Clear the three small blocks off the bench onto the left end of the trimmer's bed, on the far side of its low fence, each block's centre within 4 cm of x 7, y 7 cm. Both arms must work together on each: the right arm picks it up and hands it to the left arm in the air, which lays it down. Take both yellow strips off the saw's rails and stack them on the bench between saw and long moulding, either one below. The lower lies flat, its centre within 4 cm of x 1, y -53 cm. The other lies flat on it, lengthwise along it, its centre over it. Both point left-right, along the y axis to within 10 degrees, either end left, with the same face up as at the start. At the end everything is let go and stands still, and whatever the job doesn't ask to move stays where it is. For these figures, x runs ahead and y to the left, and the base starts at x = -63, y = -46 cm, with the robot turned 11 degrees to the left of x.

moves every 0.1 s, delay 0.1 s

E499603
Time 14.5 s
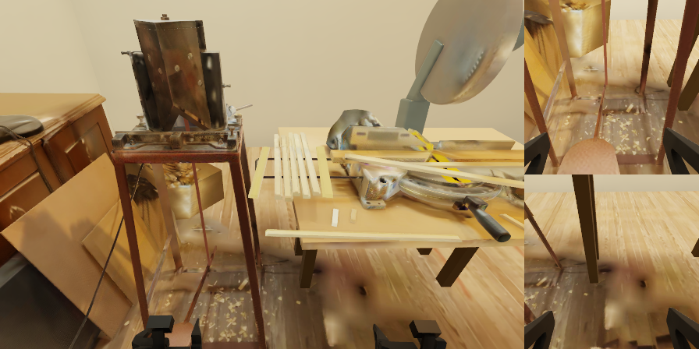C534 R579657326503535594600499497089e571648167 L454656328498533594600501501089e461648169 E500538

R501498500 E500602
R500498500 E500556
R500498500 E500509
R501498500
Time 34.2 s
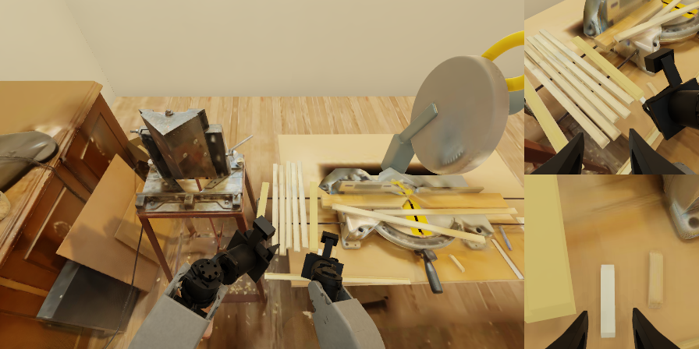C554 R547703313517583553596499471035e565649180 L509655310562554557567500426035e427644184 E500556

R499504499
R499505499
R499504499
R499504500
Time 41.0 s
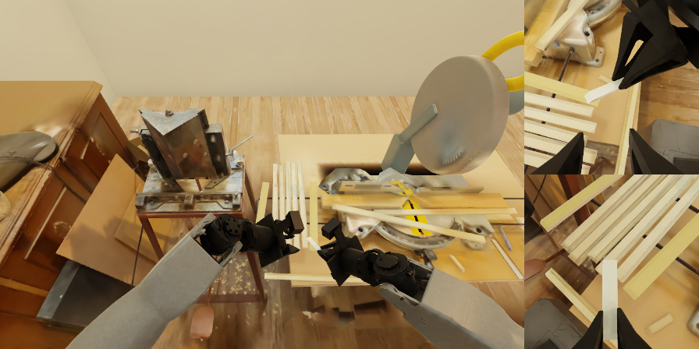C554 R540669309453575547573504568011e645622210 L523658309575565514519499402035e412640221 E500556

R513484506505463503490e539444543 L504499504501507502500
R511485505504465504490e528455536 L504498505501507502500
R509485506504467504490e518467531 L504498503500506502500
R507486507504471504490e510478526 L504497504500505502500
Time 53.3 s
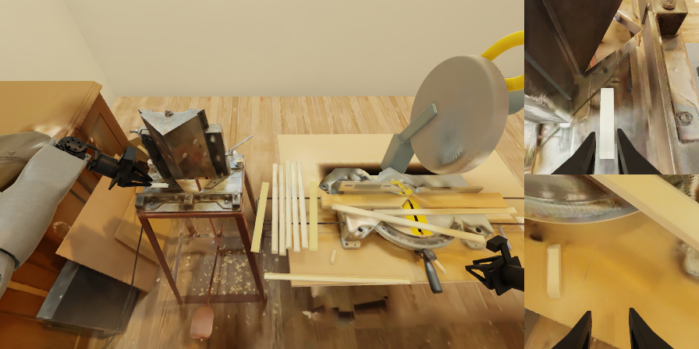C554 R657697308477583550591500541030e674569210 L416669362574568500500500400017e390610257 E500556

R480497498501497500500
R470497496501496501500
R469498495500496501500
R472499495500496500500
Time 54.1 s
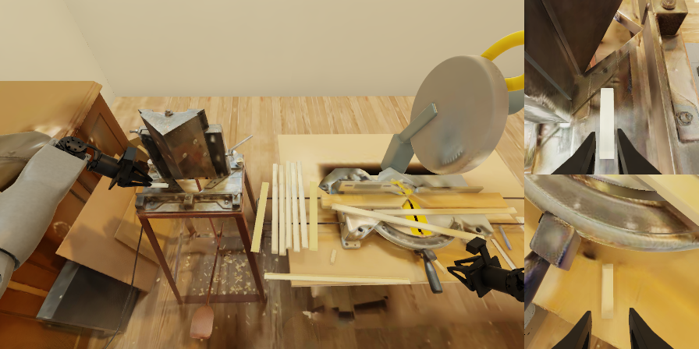C554 R642696307473582550588499548030e674569210 L416669362574568500500500400017e390610257 E500556

hold
hold
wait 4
R499502501
R498504502
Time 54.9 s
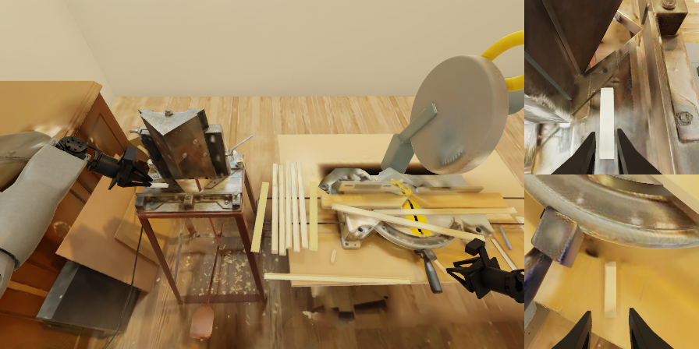C554 R642697306473582550588500548030e674570210 L416669362574568500500500400017e390610257 E500556

R497505502
R497505503499501500500
R498504504
R499503505
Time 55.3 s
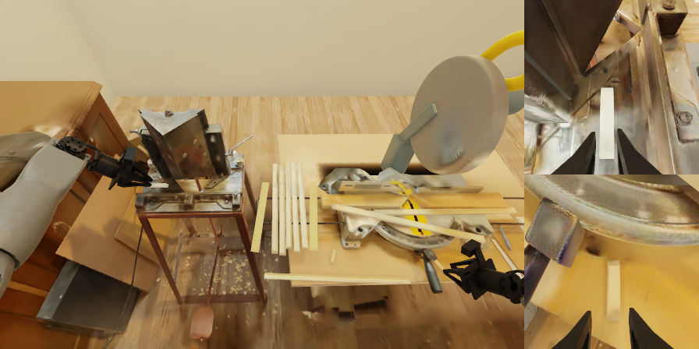C554 R641700306473583549588500548030e673573210 L416669362574568500500500400017e390610257 E500556

R499503505
R499504505
R498504504
R498504503
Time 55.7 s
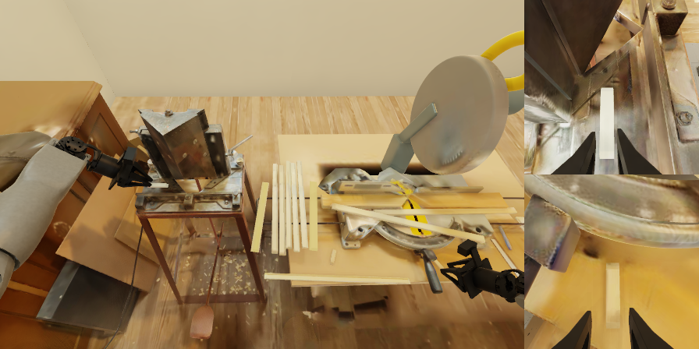C554 R641702307474583549588500547030e672576210 L416669362574568500500500400017e390610257 E500556

R499505502
R500504502
R500503502
R500502501
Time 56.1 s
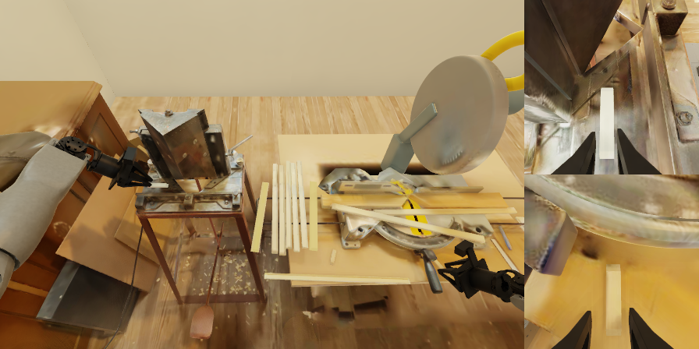C554 R641705308473583549588500547030e671579210 L416669362574568500500500400017e390610257 E500556

R500502501
R500503501
R500503502
R500500500
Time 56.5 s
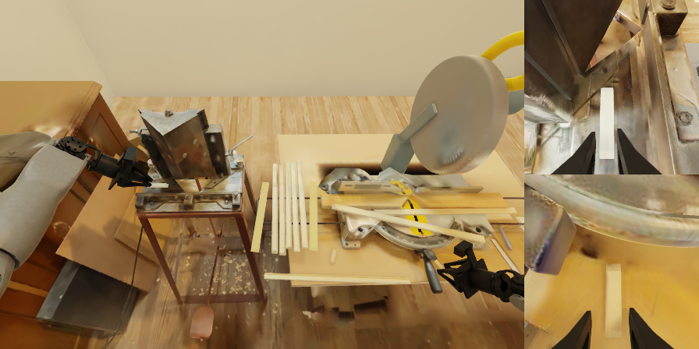C554 R641706308473583549588501548030e671580210 L416669362574568500500500400017e390610257 E500556

R500500500500500500500
R500500500
R500500499
R500499500500500500470
R500499499500500500470
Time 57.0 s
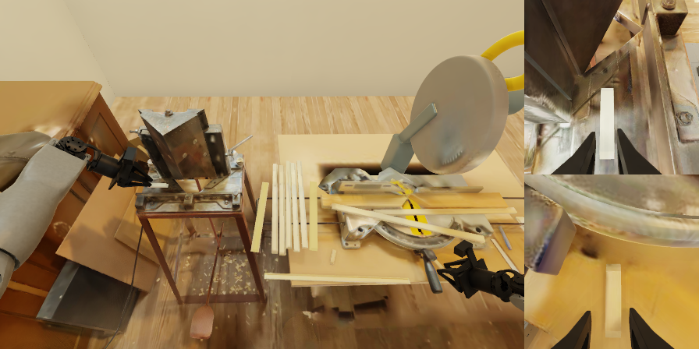C554 R640706308472583549587501549023e671580210 L416669362574568500500500400017e390610257 E500556

R503499501500501499484
R505498501501501498489
R505498501500501498489
R503498501500501499489
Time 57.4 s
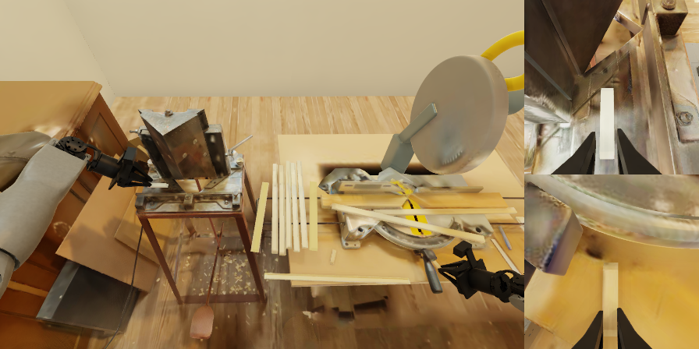C554 R640706308472583549587501549011e671580210 L416669362574568500500500400017e390610257 E500556

R501498500
R501498499
R502498500
R501498501
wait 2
R501497496 L498494499
R501495493 L497489499
R501491487 L493481495
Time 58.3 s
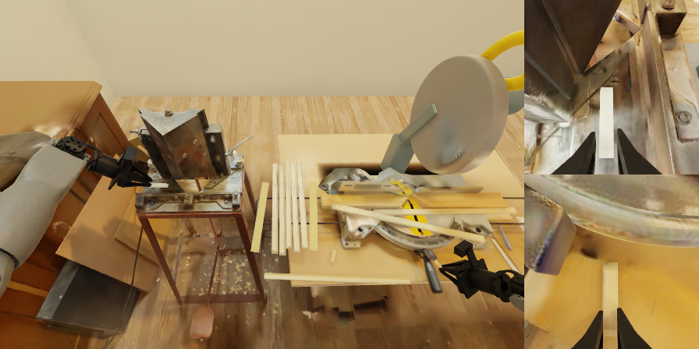C554 R641705308473583549588500548011e671579209 L416669362573568500500500400017e389609257 E500556

R500488480 L491474491
R500481477 L491472479
R502474478 L491476466e465475464
R502465487 L501485454498500501511e462472455
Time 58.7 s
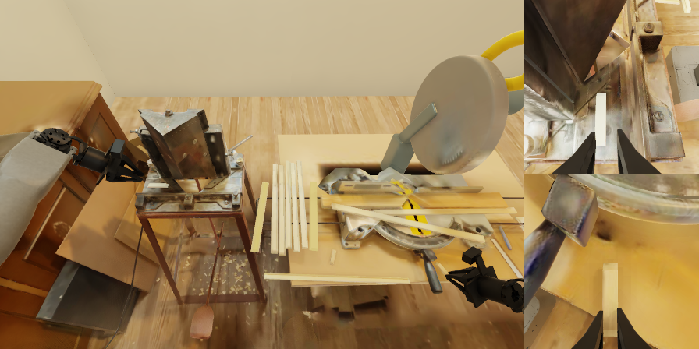C554 R641700301473583549588501547011e674569209 L414658359574567501501501400017e382605251 E500556

R502459493 L508488447498500502511e464471451
R494459499501496500490 L524492445499501501514e470474452
R487461501501494500490 L535496446499500500509e475475456
R473468504501491501490 L548500450498501500505e482481465
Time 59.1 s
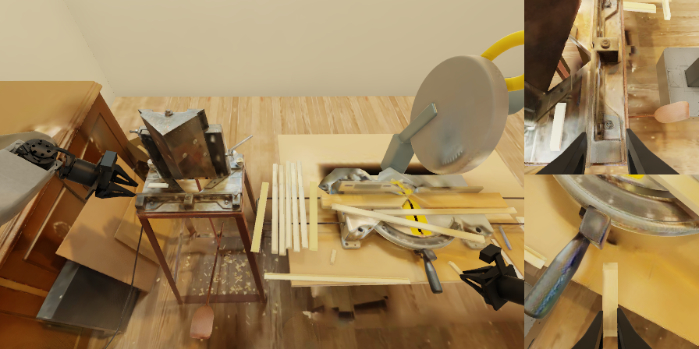C554 R640685298472583548587500549011e676553211 L417653343573568503502502400032e371596236 E500556

R460473506502488502490 L556502454e489487473
R451477509503485503490 L559502464
R447481508503483503490 L557502477
R445482509503483503490 L559501485
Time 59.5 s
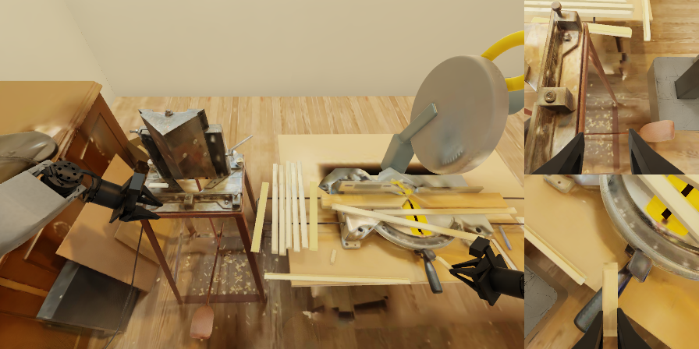C554 R625676300463582544577500564011e676549212 L438654329573569501501500400035e367593227 E500556

R442483508502484504490 L563500488
R443483508502484504490 L565501489
R443482509503484504490 L565499490
R442484509503484505490 L564497490
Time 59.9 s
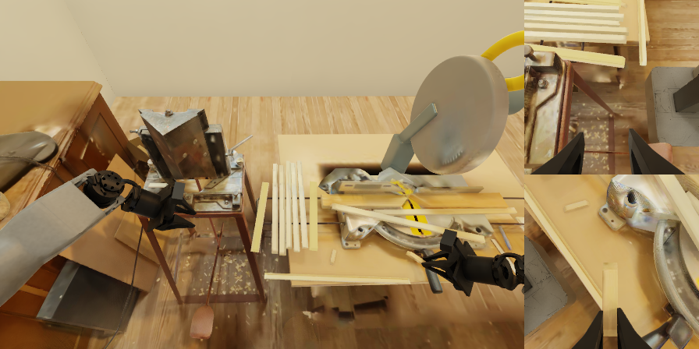C554 R604670303451580535559500581011e675558212 L461656324572569500502499400035e372601229 E500556

R441485510503483506490 L563497489e526533507
R443489510503484507490 L563498489500500499500e529535507
R462492508502491505490 L541498492
R464492508502491505490e488539502 L541498489500500498500
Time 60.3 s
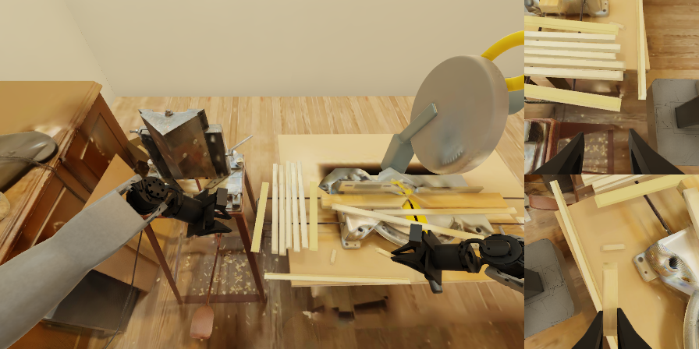C554 R583666305439575525540501592011e673574213 L484656320573569501502499400035e381613232 E500556

R476494505502492503490e490528501 L523499494
R464494508502491505490 L535499494
R470500499499492504490 L529498493
R462495506501490506490 L541496491500500499500
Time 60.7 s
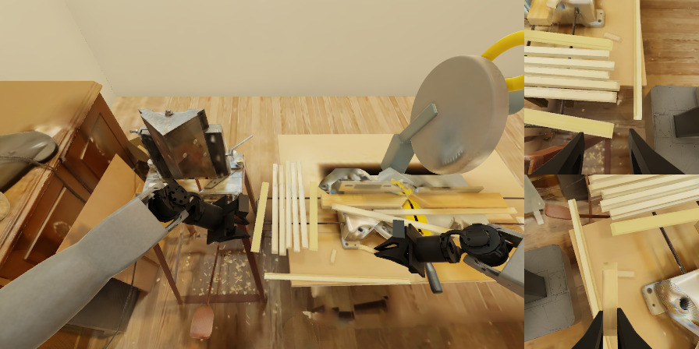C554 R574665307435573519529501596011e669585214 L493657318572569502503499400035e386618233 E500556

R474492507502492504490 L528496494
R467491512503491505490 L536497493
R474494505501492504490 L527497495
R462493507502490505490 L539497492500500499500
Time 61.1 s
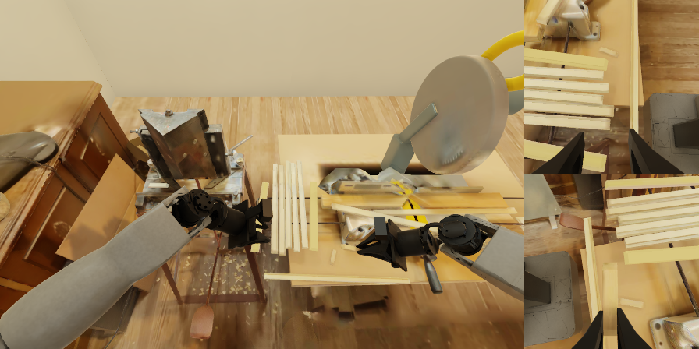C554 R561664308429569510516502599011e663597219 L507658315572569502504499400035e393624236 E500556

R457492507502487506490 L545498490
R454491511503487506490 L548498490
R464490509502491505490 L539495491500500498500
R477492507502494504490 L525495496
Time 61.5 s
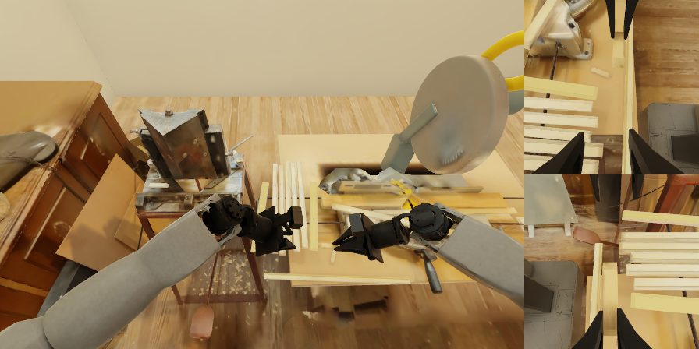C554 R548663310424565500502501600011e656607226 L521659312572570502504498400035e402631238 E500556

R491496504501496502490e491509504 L510497498
R497499502e495505500 L502498500
R498498501
R498500498
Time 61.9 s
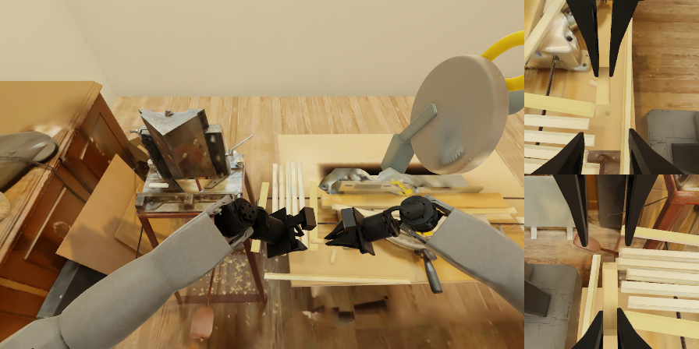C554 R542661312423563497496499600011e652612229 L528658311573568502504499400035e407633239 E500556

R498500498
R498499498
R499499498
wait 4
L505500500
L509500501
L512501501501501500500
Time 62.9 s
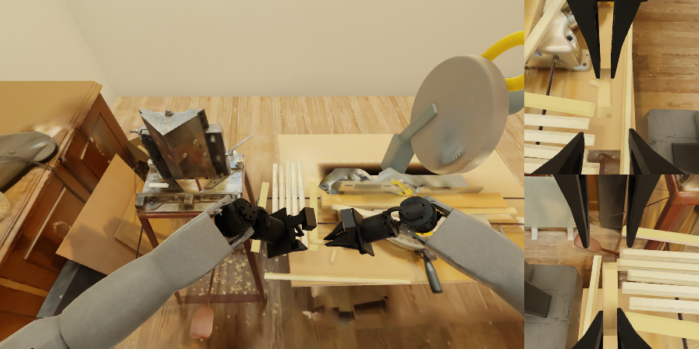C554 R542661312422563497496499600011e652612229 L528658311573569502504499400035e407633240 E500556

L513501502
L510502502
L508502503
L507501502
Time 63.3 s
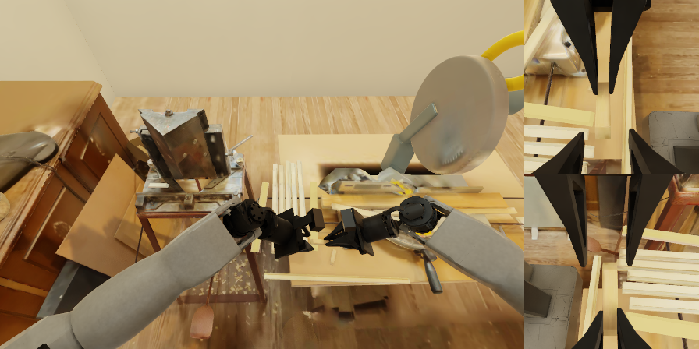C554 R542661312422563497496499600011e652612229 L533659311573569502503500400035e410635241 E500556

L508502501
L508502501
L506502501
L503501501500500499465
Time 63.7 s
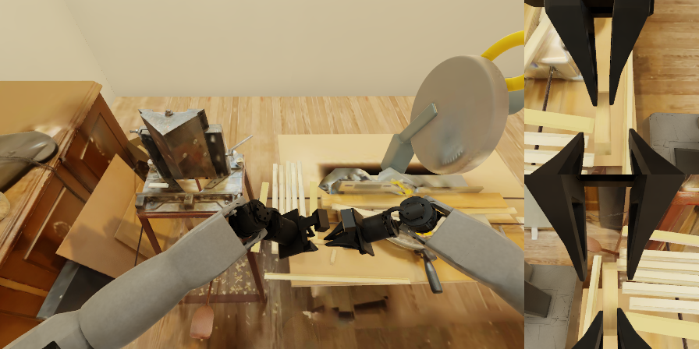C554 R542661312422563497496499600011e652612229 L535659311573569502503500400035e412636242 E500556

L501501502500500500465
L500501501500500500480
L500501500499500500490
L500501500499500500490
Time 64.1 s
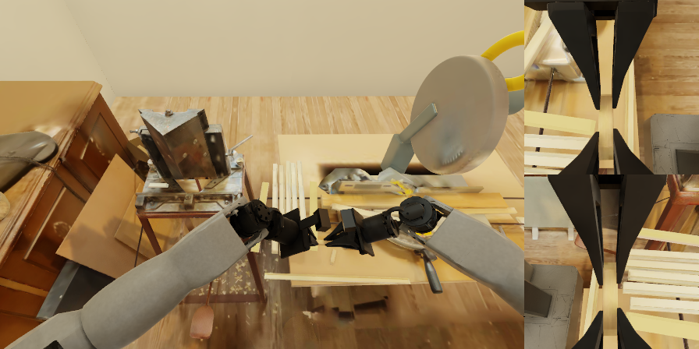C554 R542661312422563497495500600011e652612229 L536659311573568503504500400011e412636242 E500556

L500501500499500500490
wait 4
R500499500500500500517
R500499501500500500517
R500499501500500500515
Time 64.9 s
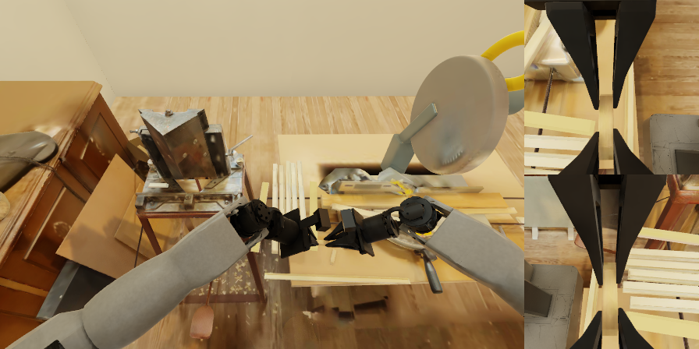C554 R542661312422563497496500600019e652612229 L536660311573568502503499400011e413636242 E500556

L501498501
L500498501
L500498501
hold
R503500500 L497497500
R506501500 L492496500
R511504500500503499500 L480495502
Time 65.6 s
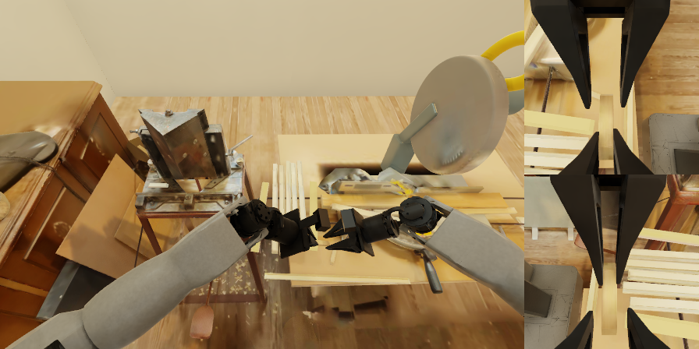C554 R542661312422563497495500600027e652612229 L536660311573569502503499400011e413636242 E500556

R516507500499506499500 L469494503
R517510499498510498500 L455495505
R514511499498513498500 L446497506
R509512497497516498500 L440497508
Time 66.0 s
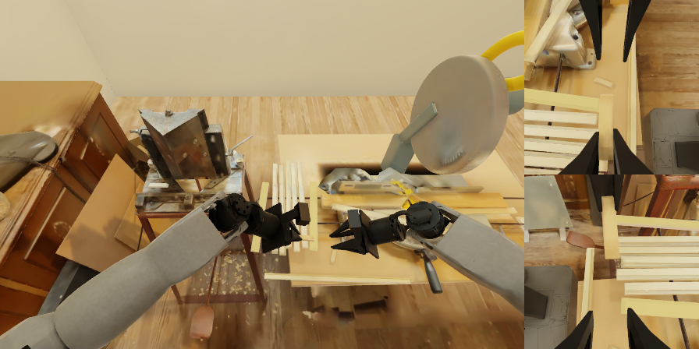C554 R547664313423564505506500600027e654610225 L523657314573568502503500400011e403631240 E500556

R505512495496518498500 L438499509
R503512494496519498500 L439498509
R503512494497518498500 L439499509
R503511494497518498500 L437500510
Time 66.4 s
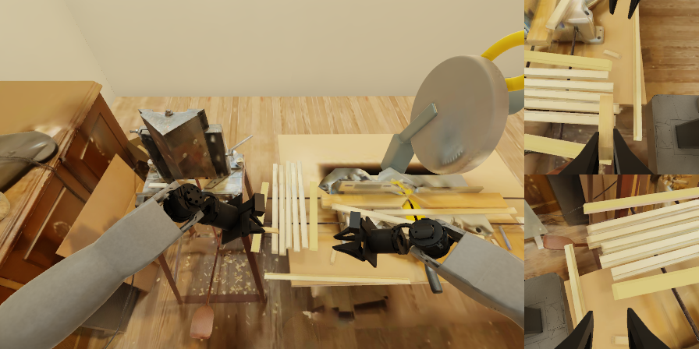C554 R550668314429566524533502594027e655611218 L500654318574567502503500400011e389620235 E500556

R501511494496519499500 L436500510
R499511494496518499500e486517473 L437500509
R499512493496518499500 L437500509e479475486
R498512494497519500500 L437501508498500501490e482477488
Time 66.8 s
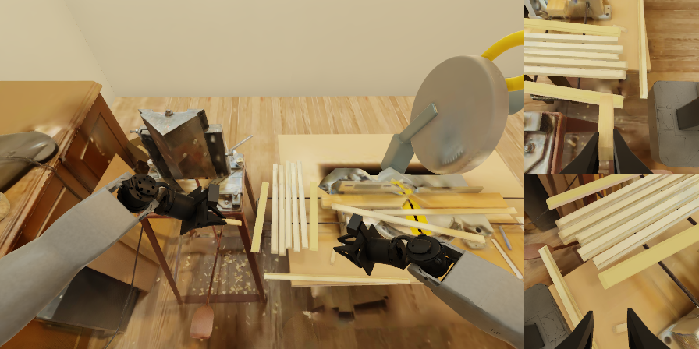C554 R553672315440570540558503581027e651615209 L475653323573568502503501400011e378609230 E500556

R498512492496518500500 L438503506497500501490
R499511494496518499500 L439503505496501501490
R499510496497519499500 L437501507496501501490
R498510496497519500500 L438499513497500500490
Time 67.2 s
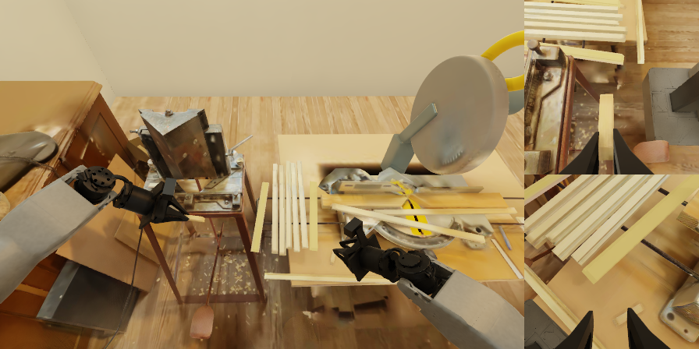C554 R554677314456573552578503562027e642624199 L451654326573568498501496400011e372601227 E500556

R496511494497519500500e470520479 L441499517497500500490
R497510495497519500500e470519482 L445499526
R499509497497518500500 L450496534
R501509499497519499500 L458497542
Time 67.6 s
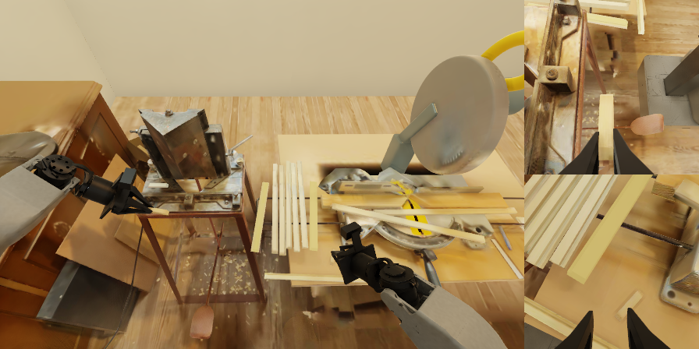C554 R555681314473575560593503538027e629633191 L427654332573568495500492400011e370598230 E500556

R497511496497519500500 L464501546
R496511496497519500505e461517487 L476506548
R499512497497520500505e462514490 L484509550
R501511499497519499500 L495515542e526510543
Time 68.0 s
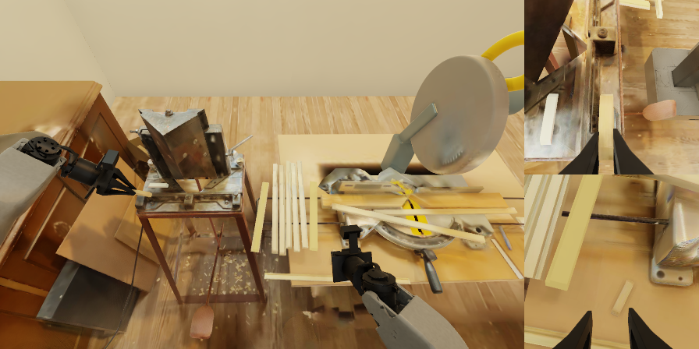C554 R556685313492578563599502510029e612641184 L413657348573569495501492400011e377603243 E500556

R502509501498520499500 L504519534e524507537
R496513498497519501500 L507517519
R496518496496519502500 L508514509
R498519498496517502500e435509490 L505513502
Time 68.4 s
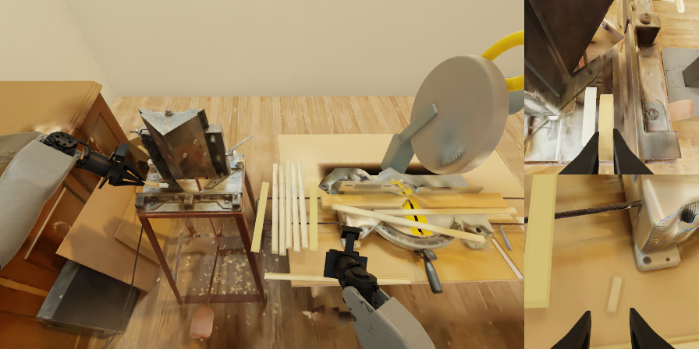C554 R557689313511579560599500483031e594647181 L415664358574567496501493400011e385607255 E500556

R499518499496515502500e434506492 L501511500
R497515498496512501500e442503494 L501506500e498494503
R495514496496509502500e451500495 L501504500e496492502
R495507497498504502500
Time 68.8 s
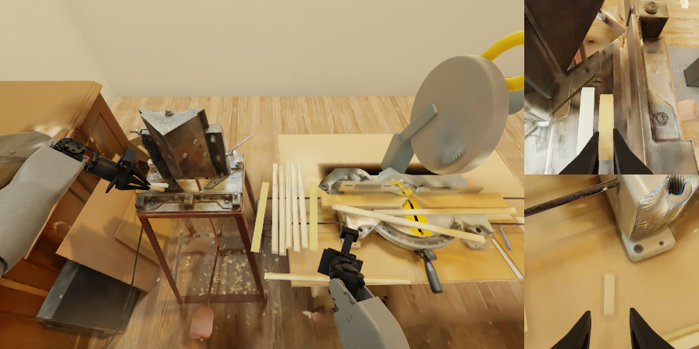C554 R558695314520582554594500465031e575649180 L417670358574567495500492400011e387607255 E500556

R498502498 L496496503
R502501498 L497498501500500501514
R503500499 L498499500500500501507
R503500499 L499498500
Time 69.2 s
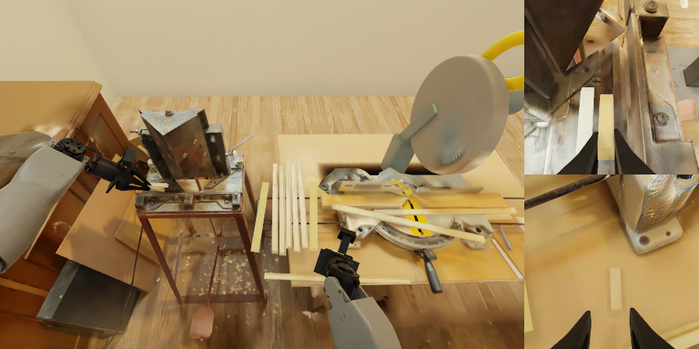C554 R556696313520583553593501463031e569649179 L416669358573568495500493400016e386607256 E500556

R502500499 L500498500
hold
hold
hold
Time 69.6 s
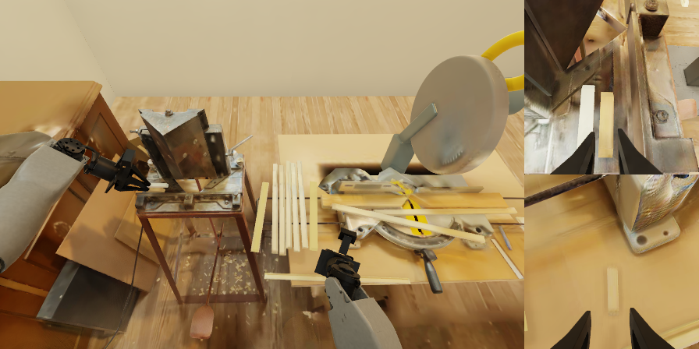C554 R557696313520583553593501463031e569649179 L416669358573568496501493400018e386606256 E500556

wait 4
R500502501
R501504502
R501504502e487499500
R502503503e484499500
R500504502
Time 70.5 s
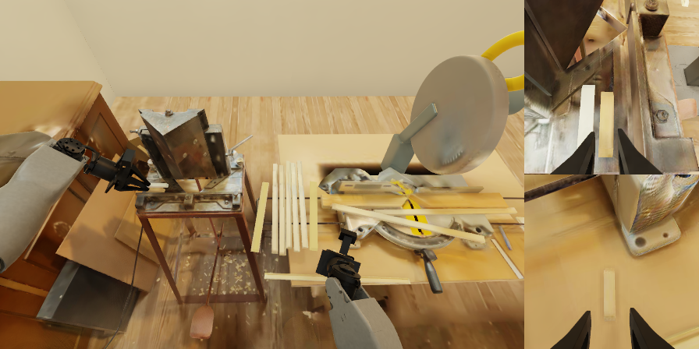C554 R559698314521582553593499464031e568649179 L416669358573568496501493400018e386606256 E500556

R493505500
R498504501499499500500
R499504503
R499503503e492499502
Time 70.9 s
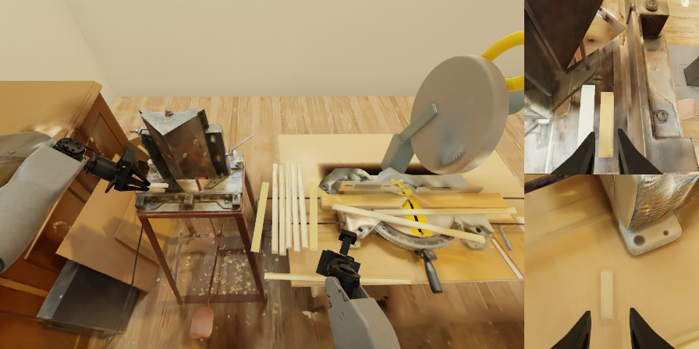C554 R558700314521583552593499464031e566649179 L416669358573568496501493400018e386606256 E500556

R500503504e492499502
R500503504
R497503503
R498503504
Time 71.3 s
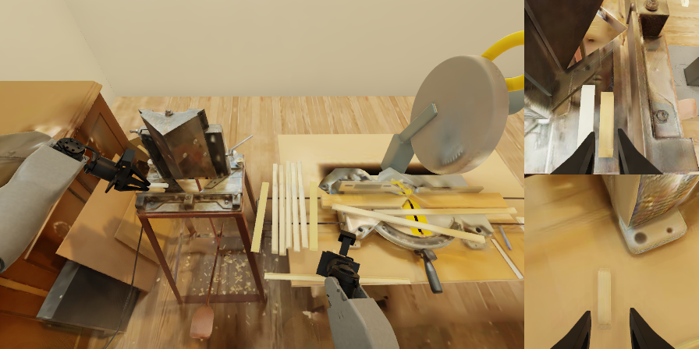C554 R559703314521583551594499465031e565649179 L416669358573568496501493400018e386606256 E500556

R498503504
R499503503
R499502503
R498502503
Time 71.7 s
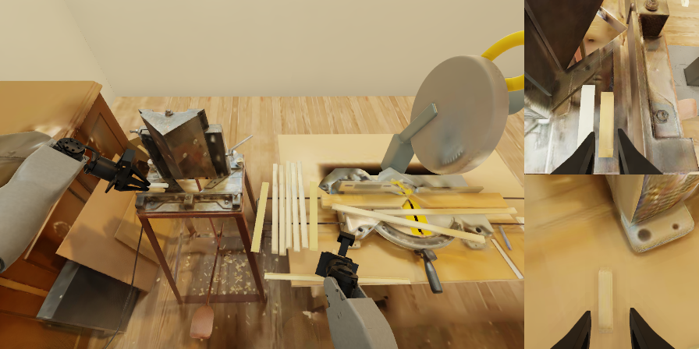C554 R559705314520583551593499464031e565649180 L416669358573568496501493400018e386606256 E500556

R498502503
R499503503
R500500500
hold
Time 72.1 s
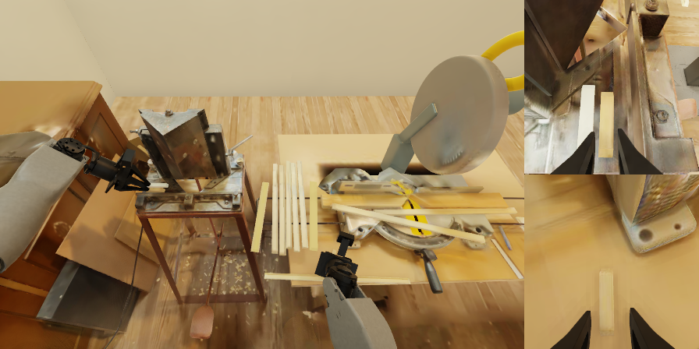C554 R558705314521583552593499464031e565649180 L416669358573568496501493400018e386606256 E500556

hold
hold
R499499501500500500469
R499499501500500500469
R501499500500501499483
